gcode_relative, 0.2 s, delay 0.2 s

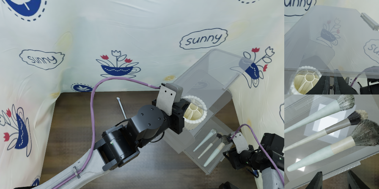R 170 -348 139, 33 21 -92, 32 -94 -10, 29. L 274 -105 451, 58 -79 -20, -67 -60 45, 5. Camera 60 40 938, 45 -3 -89, -3 -100 2

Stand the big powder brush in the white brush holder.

T1 G91 G1 X4.9 Y2.2 Z-0.5 A-0.7 B3.3 C-7.9 S28.6
T2 G91 G1 X0.0 Y0.0 Z0.0 A0.0 B0.0 C0.0 S4.8
